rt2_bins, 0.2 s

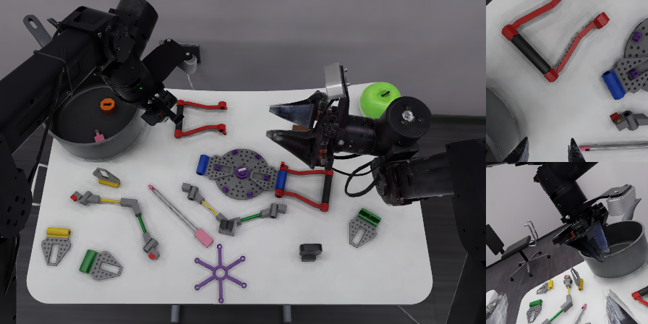R 377 -75 214, 15 99 4, 88 -11 -47, 66. L 448 124 124, 9 -21 -97, -69 -72 10, 25. Camera 19 -13 841, 42 -2 -91, 0 -100 2

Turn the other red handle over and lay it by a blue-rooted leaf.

0 129 128 128 129 128 128 62 134 119 118 129 123 100 180
